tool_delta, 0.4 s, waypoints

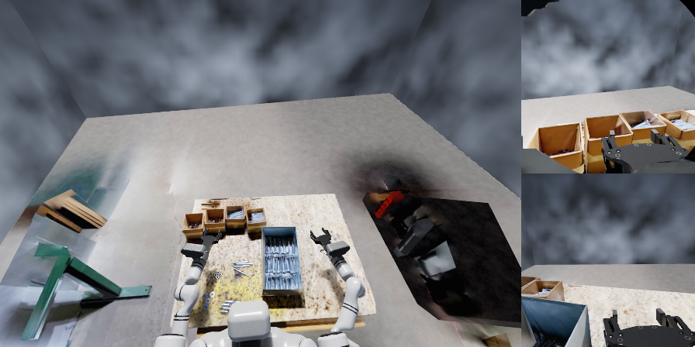R 305 1047 579, -27 28 92, 96 1 27, 62. L -243 1042 574, 14 26 95, 99 -3 -14, 62. Camera 1224, 0 72 69, 100 0 0

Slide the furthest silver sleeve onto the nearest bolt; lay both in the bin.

R516466478510491490459 L497501464498488503500
